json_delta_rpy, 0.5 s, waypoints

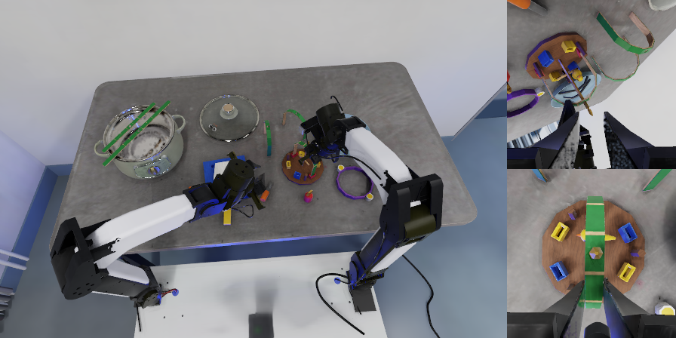R 363 -210 116, 30 17 -94, 48 -88 0, 13. L 275 -33 195, 65 -50 -58, 76 41 50, 20. Camera -118 -3 891, 50 -2 -87, -7 -100 -2

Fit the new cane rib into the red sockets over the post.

{"right": {"position": {"x": 1.5, "y": -0.5, "z": -2.8}, "rotation": {"roll": -0.4, "pitch": 0.2, "yaw": -0.5}, "grip": 0.30}, "left": {"grip": 0.22}}
